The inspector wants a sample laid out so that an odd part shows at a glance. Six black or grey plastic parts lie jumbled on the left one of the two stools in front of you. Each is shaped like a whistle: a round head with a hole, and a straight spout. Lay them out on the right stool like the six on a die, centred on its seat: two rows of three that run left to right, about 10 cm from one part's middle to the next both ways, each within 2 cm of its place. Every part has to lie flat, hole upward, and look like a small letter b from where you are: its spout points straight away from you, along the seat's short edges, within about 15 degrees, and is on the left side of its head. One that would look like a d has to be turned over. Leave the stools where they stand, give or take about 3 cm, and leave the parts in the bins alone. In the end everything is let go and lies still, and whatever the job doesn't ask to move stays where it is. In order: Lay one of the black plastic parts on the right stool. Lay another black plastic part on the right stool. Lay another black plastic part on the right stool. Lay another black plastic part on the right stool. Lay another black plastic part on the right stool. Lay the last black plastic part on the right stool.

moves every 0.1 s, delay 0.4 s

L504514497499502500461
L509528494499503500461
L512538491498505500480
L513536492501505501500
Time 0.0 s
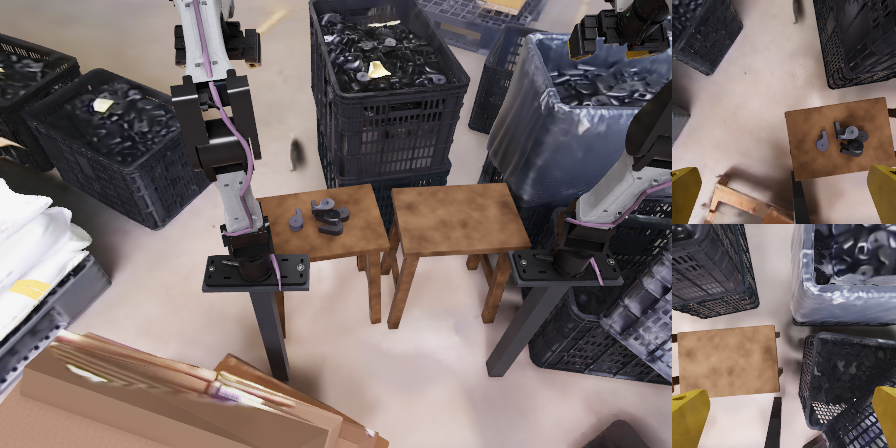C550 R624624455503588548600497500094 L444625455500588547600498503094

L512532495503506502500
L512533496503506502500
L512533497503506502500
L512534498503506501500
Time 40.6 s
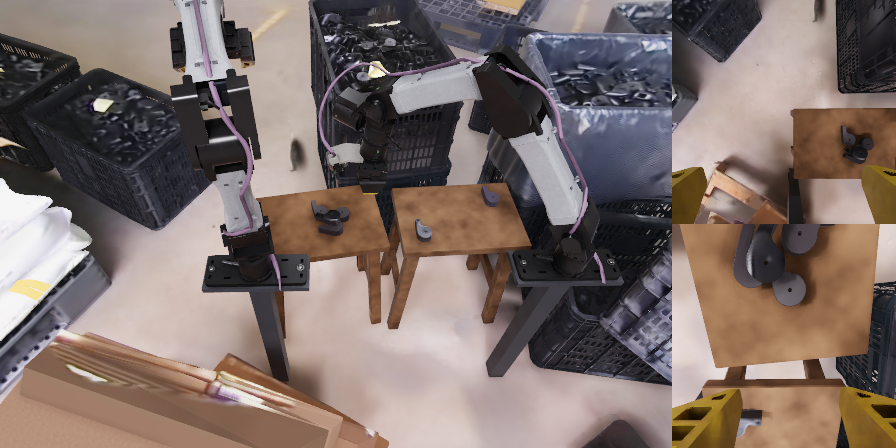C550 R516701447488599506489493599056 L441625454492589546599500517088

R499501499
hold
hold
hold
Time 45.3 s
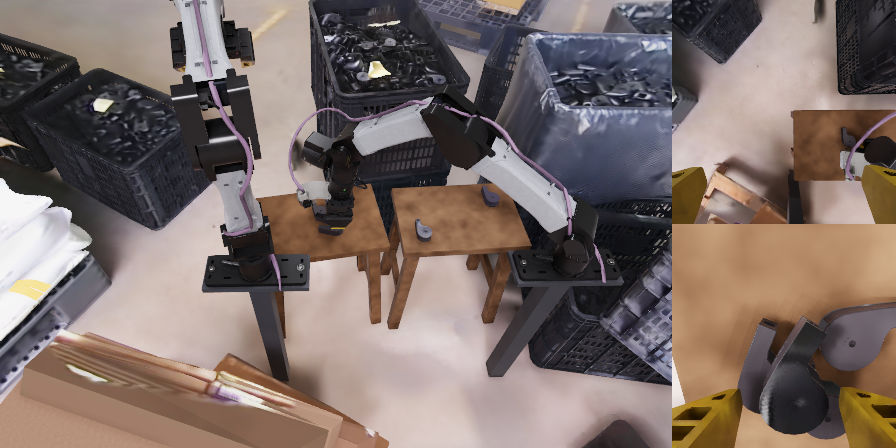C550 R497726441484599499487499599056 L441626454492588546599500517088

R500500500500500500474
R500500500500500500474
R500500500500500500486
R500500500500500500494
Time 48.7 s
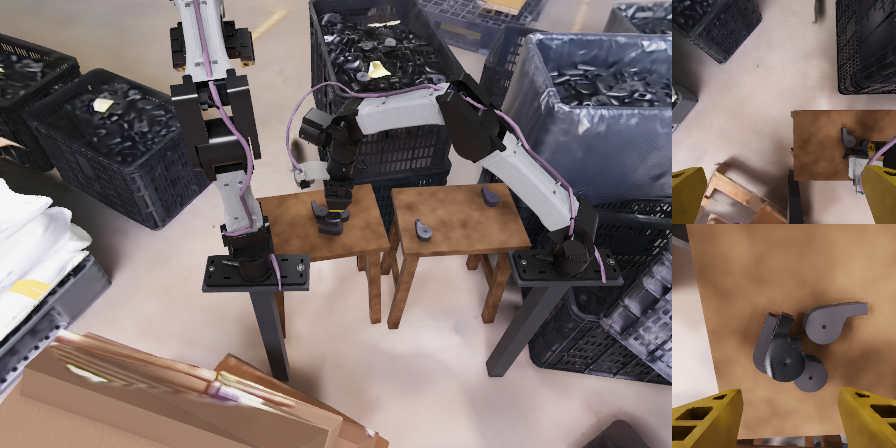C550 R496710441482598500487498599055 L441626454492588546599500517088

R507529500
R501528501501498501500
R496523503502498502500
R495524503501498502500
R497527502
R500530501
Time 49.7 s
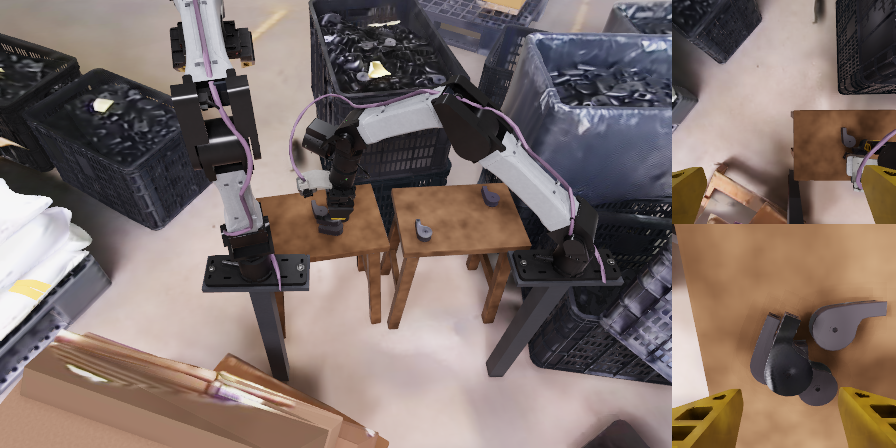C550 R497717441481598500487498599055 L441626454492588546599500517088

R498523501
R499522501
R501521500
R501519500
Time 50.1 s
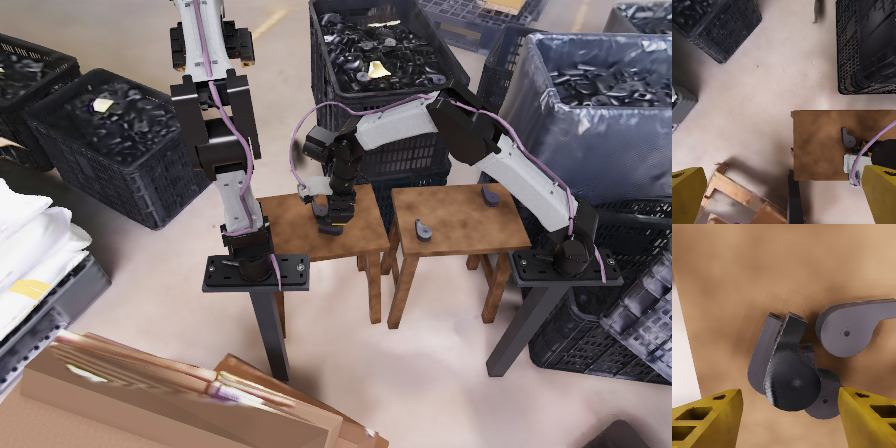C550 R498722440483599499486499599055 L441626454492588546599500517088

R501517500
R501517500
R501517500
R501515500
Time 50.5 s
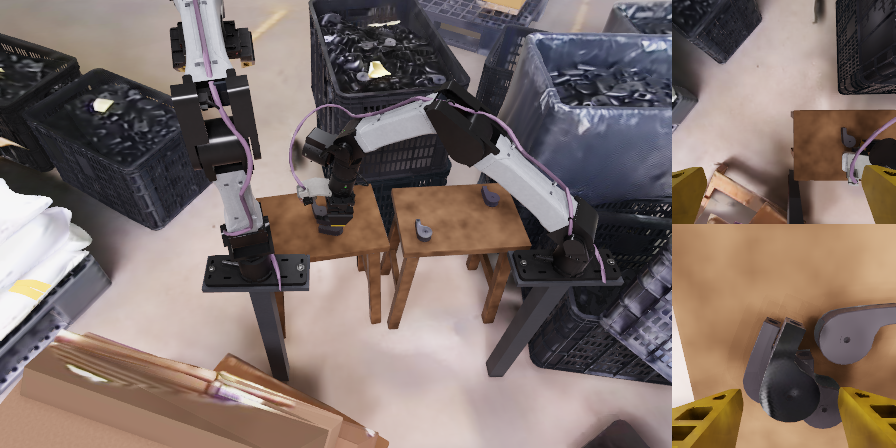C550 R497723441482598499486498599055 L441626454492588546599500517088

R500508501
R498500502
R496496503
R497496502
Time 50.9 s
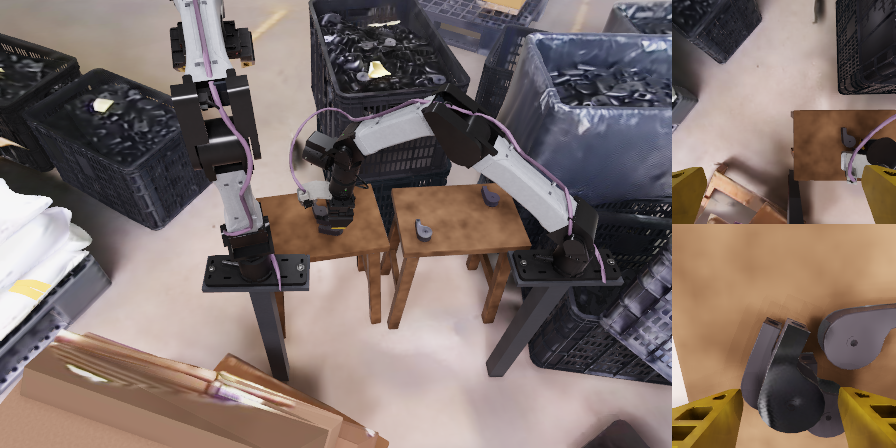C550 R498726440483599499486499599055 L441626454492588546599500517088

R499497501
hold
hold
hold
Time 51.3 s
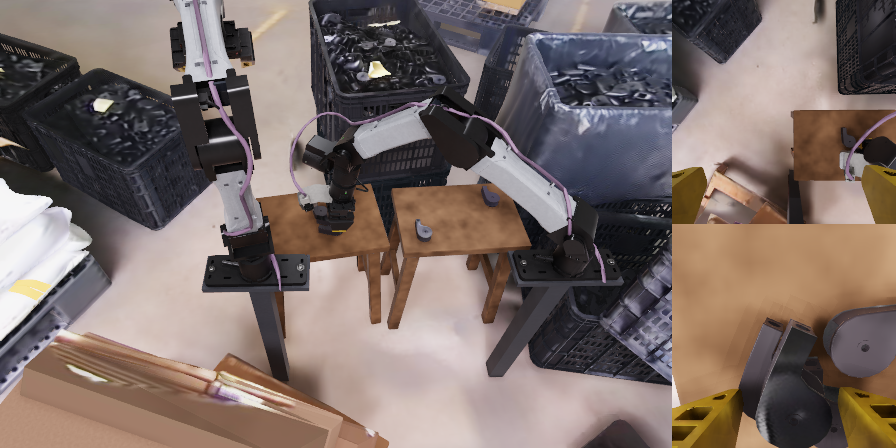C550 R498728441483599499485499599055 L441626454492588546599500517088

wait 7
R500498500499500500474
R500499499499500500474
R500499499499500500487
R500498500500500500495
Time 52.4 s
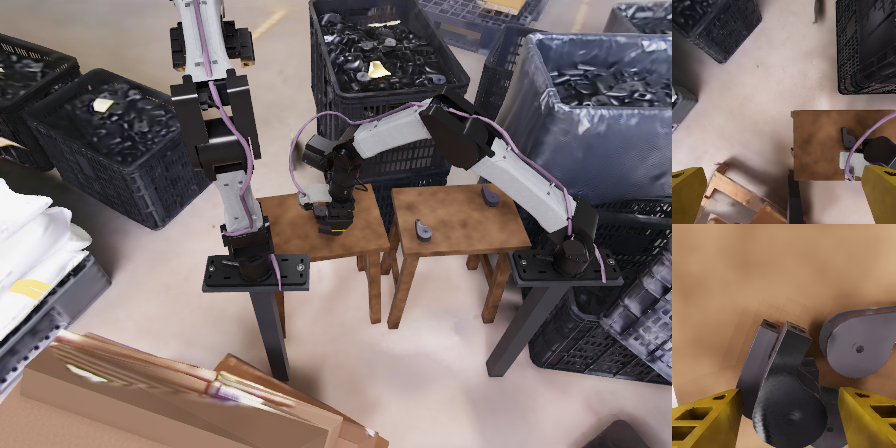C550 R498728441483599499485498599055 L441626454492589546599500517088

R500498500500500500495
R499499500500500500495
R499487500500500500505
R499476500
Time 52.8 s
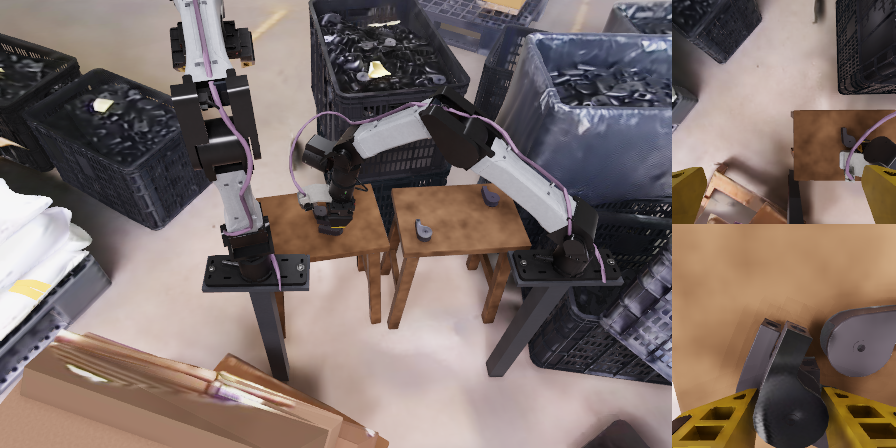C550 R498728441484599499485498599035 L441626454492589546599500517088

R498458500
R496440502
R494447503501500503500
R495464502501500503500
R499485500
R503499498
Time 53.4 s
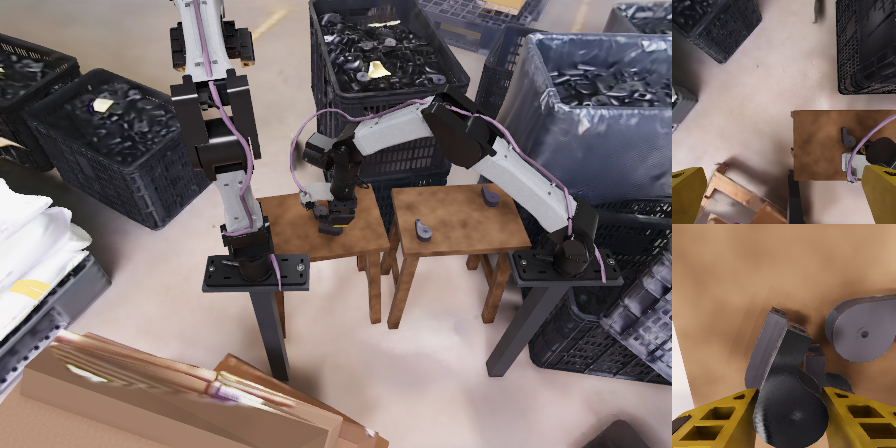C550 R499724440486599498485500599035 L441626454492589546599500517088

R502500498
R501500499
hold
hold
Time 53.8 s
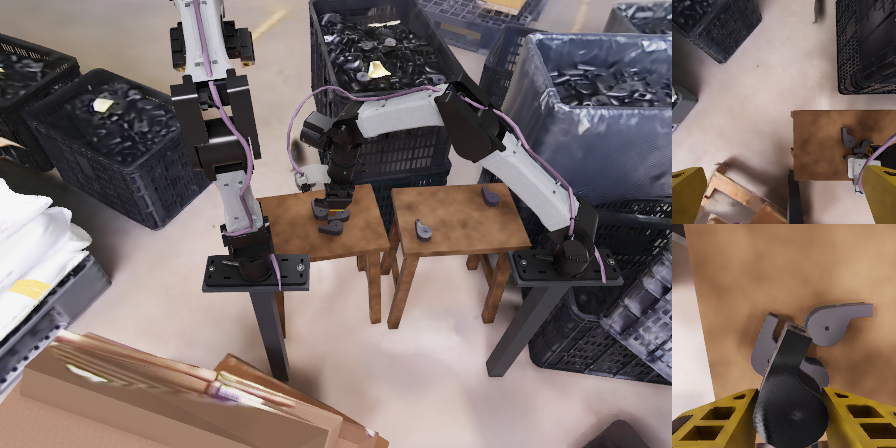C550 R497712441483599500485498599035 L441626454492589546599500517088

hold
R514501499500505500500
R528502499500510501500
R540501500500514501500
R537495505502517503500
R532492512504519506500
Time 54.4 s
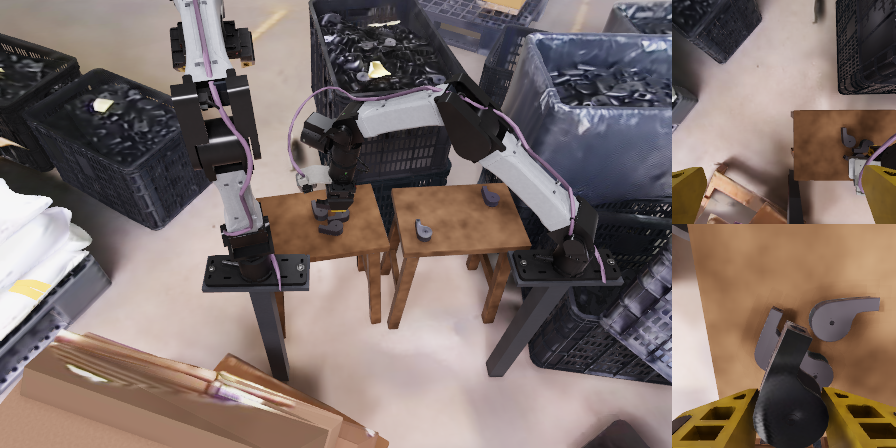C550 R498713441484599499485499599035 L441626454492589546599500517088

R532494513505519506500
R535497511505519504500
R535499511504519504500
R536500511504519503500
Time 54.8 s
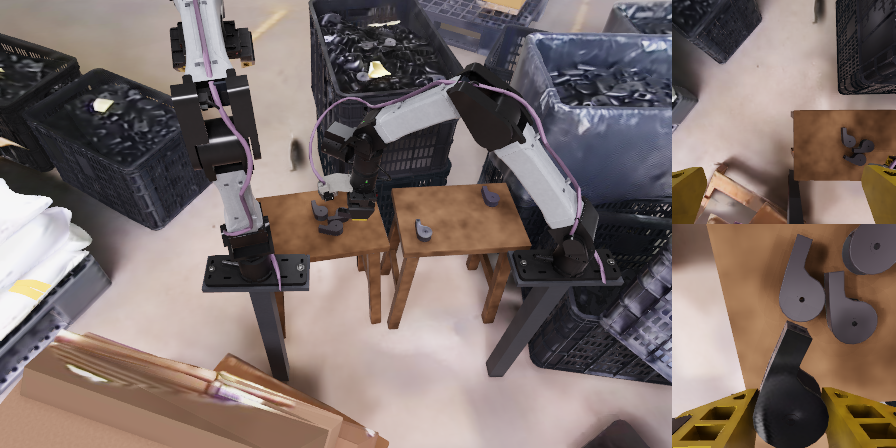C550 R513715436488599497495502600035 L441626454492589546599500517088

R537499511504519503500
R538499511505519503500
R538499510505519503500
R539500509505519502500
